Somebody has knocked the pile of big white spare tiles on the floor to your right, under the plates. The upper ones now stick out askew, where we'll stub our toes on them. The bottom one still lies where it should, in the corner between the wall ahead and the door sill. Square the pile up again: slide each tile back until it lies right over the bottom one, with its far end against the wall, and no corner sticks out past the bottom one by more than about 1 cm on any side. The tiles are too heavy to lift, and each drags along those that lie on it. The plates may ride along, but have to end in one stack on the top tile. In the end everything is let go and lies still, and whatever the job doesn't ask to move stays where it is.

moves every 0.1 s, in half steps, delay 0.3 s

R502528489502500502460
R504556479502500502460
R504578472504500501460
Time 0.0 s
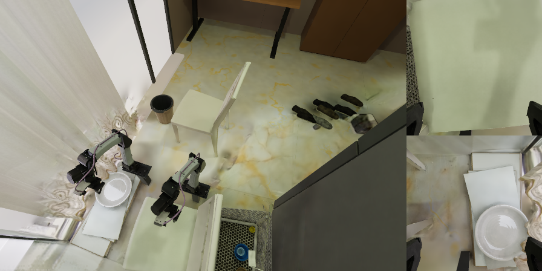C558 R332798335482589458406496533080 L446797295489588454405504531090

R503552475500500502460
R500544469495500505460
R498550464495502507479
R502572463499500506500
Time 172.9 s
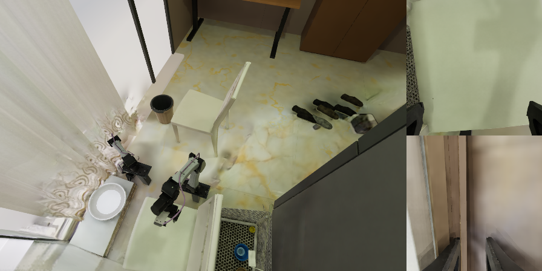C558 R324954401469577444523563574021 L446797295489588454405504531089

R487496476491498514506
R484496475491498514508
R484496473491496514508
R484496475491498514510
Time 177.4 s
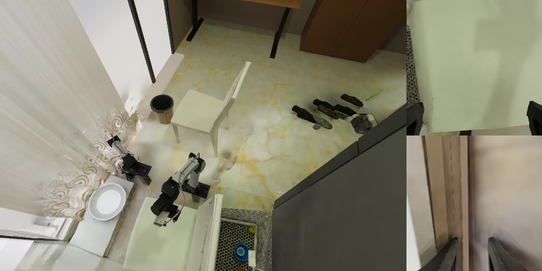C558 R324954401468577445524563574025 L446797295489588454405504531089

R480492472487498517513
R480492472489498517513
R480492472489498517515
R480492472489498517515
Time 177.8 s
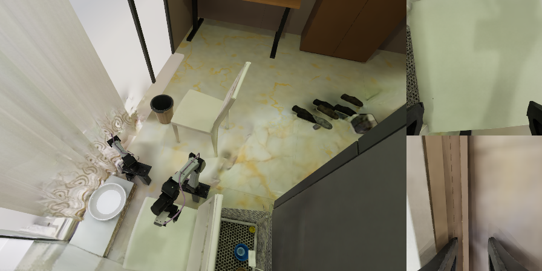C558 R324954401468577445524563574025 L446797295489588454405504531089

R480492472487498517517
R480490472487498517517
R477486468485498517517
R474482467484498520517
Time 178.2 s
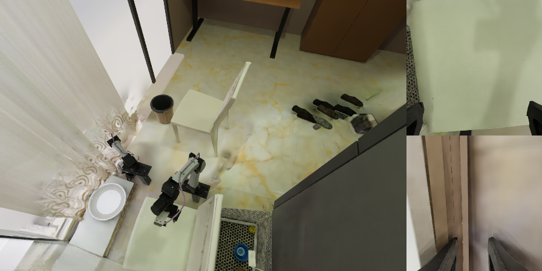C558 R324954401468577445524563574025 L446797295489588454405504531089

R474478463482498520517
R471476461480500523517
R469472460476500523517
R466468456475500526517
R466468456475500526517
R466468456475500526517
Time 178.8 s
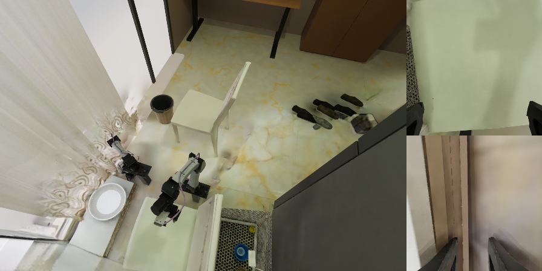C558 R324954401468577445524563574025 L446797295489588454405504531089

R466468456475500526516
R466468456475500526516
R474476463480500521509
R477480468483498518509
R480484472487498515509
R482488475488498513509
R485492479490498510510
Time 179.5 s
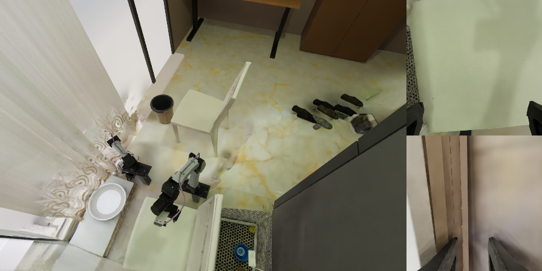C558 R324954401468577445524562574025 L446797295489588454405504531089

R488492480492498510510
R490494484493498508505
R496496489495498503505
R494496489495498503506
R493496487495498503506
R493496487495498503506
R493496487495498503506
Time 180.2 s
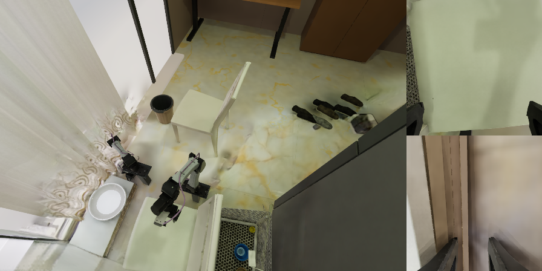C558 R324954401468577446524562574025 L446797295489588454405504531089

R493496487495498503506
R493496487495498503506
R493496487495498503506
R493496487495498503506
R493496487495498503506
R494496489495498505506
R493496487495498505506
R495496487495498503506
R493496487495498503506
R496500493498498502500
R499504496500500500500
R499496504
R499488515
R490486519506502499500
R482486520510502498500
R483488516510502498500
R481494508508502498500
R484498499
R487498499
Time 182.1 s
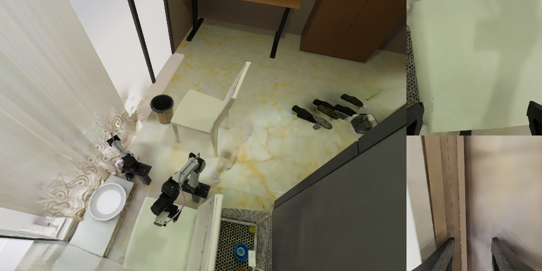C558 R323953402469579448525560576031 L446797295489588454405504531089

R490498494
R494498489
R495500487
R495502485
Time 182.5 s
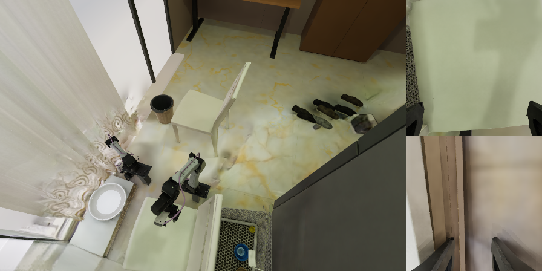C558 R322954403469581450526558578031 L446797295489588454405504531089

R495506485
R495508487
R495506485
R495506487
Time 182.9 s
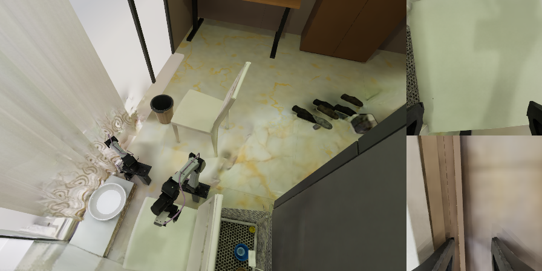C558 R321954403469582452527557578031 L446797295489588454405504531089

R495506485
R495506485
R495506487
R495506485
R495506485
R495506485
R495506485
R495506485
R495506487
R495506487
R495506485
R490500484493498506500
R488492480491498508500
R485490477488498511500
R482488473486498513500
R479486470485498516500
R476484464483496516500
R476482462481496518506
R473480459480496521506
R470480457478496521508
R470478455476496523508
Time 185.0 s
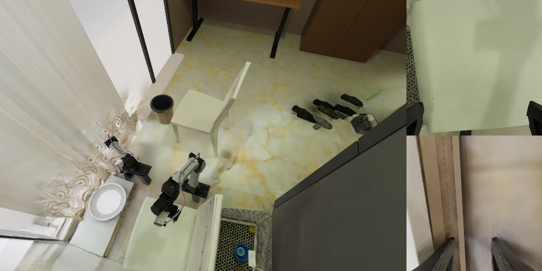C558 R321954403469582452528557578031 L446797295489588454405504531089

R470478455476496523509
R470478455476496523509
R470478455476496523509
R470478455476496522509
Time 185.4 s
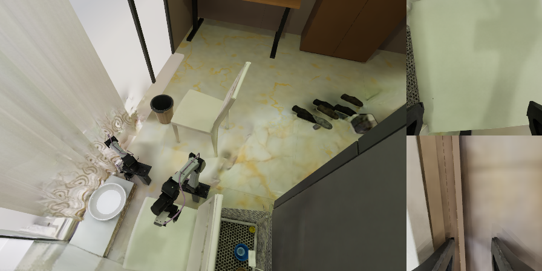C558 R321954403469582452528557578031 L446797295489588454405504531089

R470478455476496522509
R470478455476496522511
R470478455476496522511
R468478456476496522512
R468478456476498522511
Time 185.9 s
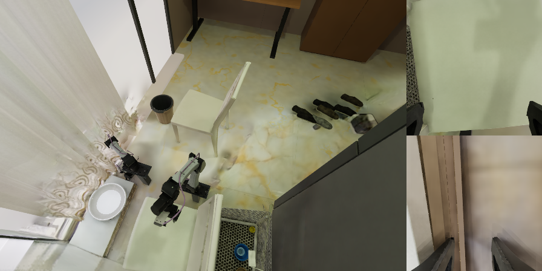C558 R321954403469582452527557578032 L446797295489588454405504531089

R468478456476498522513
R468476454476498522513
R468476454476498522513
R468478454476498522513
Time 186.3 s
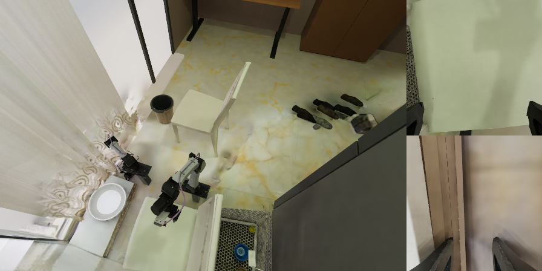C558 R321954403469582452527556578033 L446797295489588454405504531089

R468478454474498522513
R468478454474498522512
R473482461477500517505
R476484466481500514505
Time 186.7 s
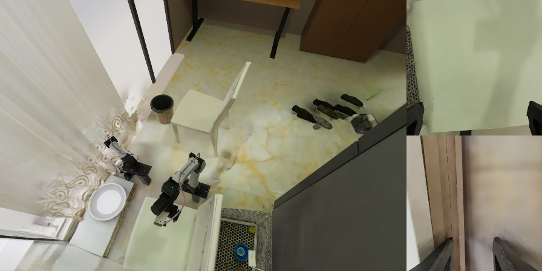C558 R321954403469582453526555579033 L446797295489588454405504531089

R480486472482500512506
R479486470482500512506
R482490475486500509500
R487492478487502507500
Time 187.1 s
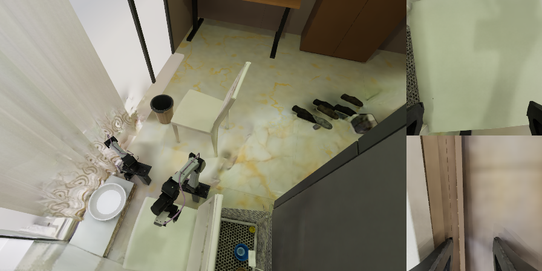C558 R321954403469582453526556579034 L446797295489588454405504531089

R490494484489502504500
R493496487490502502500
R493496485490502502500
R493496485490502502500
R493496485490502502500
R493496485490502502500
R493496485490502502500
R493496485490502502500
R493496485490502502500
R493496485490502502500
R493496485490502502500
R491496488490502502500
R493496485490502502500
R493496485490502502500
R493496485490502502500
R500490500494502501500
R507484513500500500500
R523468530504504489500
R536456541508506480496
R546446553512506471540
R548450563516506468540
R554454562517504464533
R561454556516504460512
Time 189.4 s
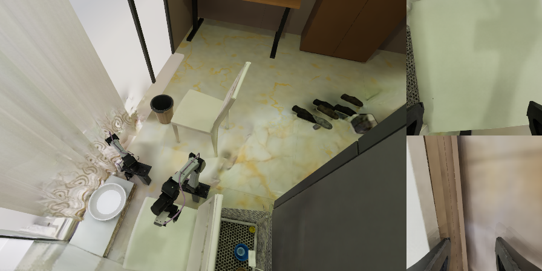C558 R325948408471585455534553578056 L446797295489588454405504531089

R550468534510502469506
R538482516506498478500
R527494502501496485500
R520494498500496490500
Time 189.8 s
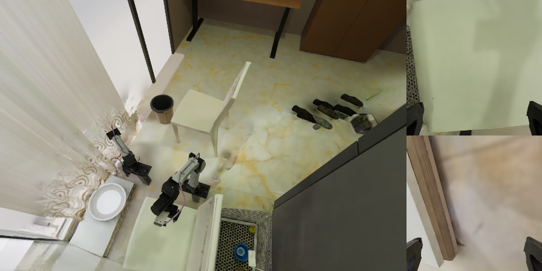C558 R330941417482591463545541579088 L446797295489588454405504531089

R514494499501496494500
R511494502501498494500
R509494502
R503496503
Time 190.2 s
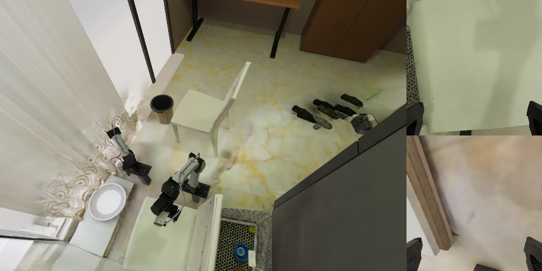C558 R332941417486592463546539580088 L446797295489588454405504531089

R499496504
hold
hold
hold
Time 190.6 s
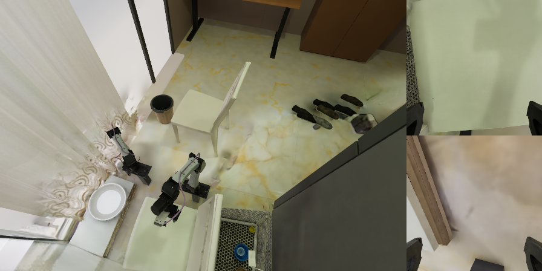C558 R334940418488592464546538580088 L446797295489588454405504531089

hold
hold
hold
hold
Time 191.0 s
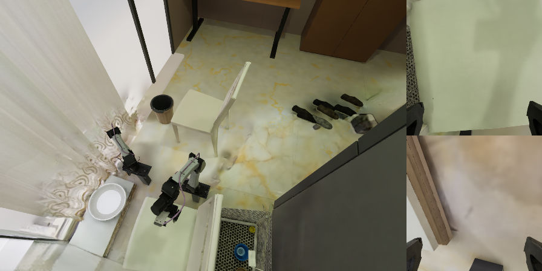C558 R334940418488592464546538580088 L446797295489588454405504531089

hold
hold
hold
hold
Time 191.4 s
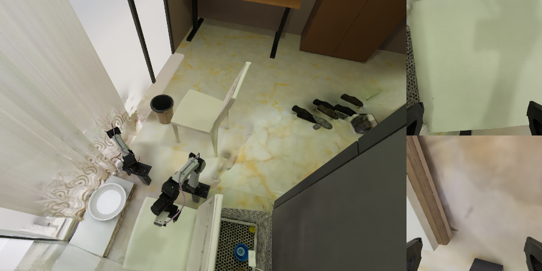C558 R334940418488592464546538580088 L446797295489588454405504531089

hold
hold
hold
hold
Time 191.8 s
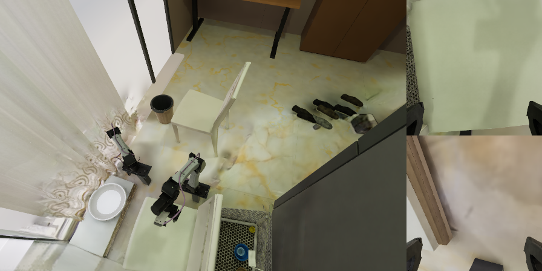C558 R334940418488592464546538580088 L446797295489588454405504531089

done
